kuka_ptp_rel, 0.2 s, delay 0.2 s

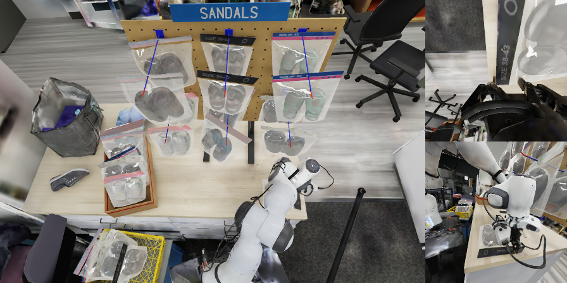R joints -48 30 -10 -107 21 145 -50, 387 -557 20, 20 -6 -98, 39 92 2, 62. Camera 10 -1 1447, 48 -12 -87, -35 -94 -6

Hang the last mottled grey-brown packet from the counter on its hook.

PTP_REL {A1 0.02, A2 0.09, A3 -0.03, A4 0.07, A5 0.00, A6 -0.06, A7 0.02}
GRIP(22.7)
